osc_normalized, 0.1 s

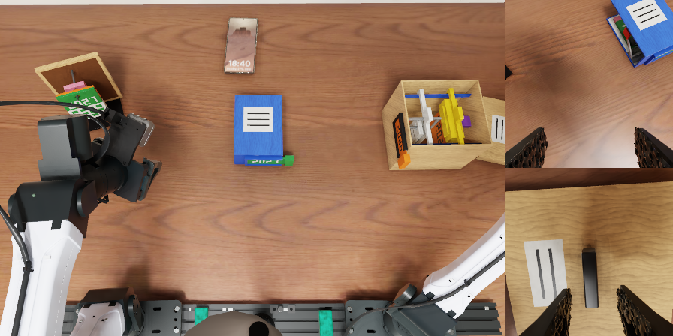R 388 -581 56, 25 -6 -97, -24 -97 0, 33. L 263 213 198, 54 -30 -79, -44 -89 4, 60. Camera 3 20 883, 34 0 -94, 0 -100 0

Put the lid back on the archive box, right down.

[0.007, -0.002, -0.016, 0.000, 0.000, 0.000, 0.27, 0.000, 0.000, 0.000, 0.000, 0.000, 0.000, -0.29]
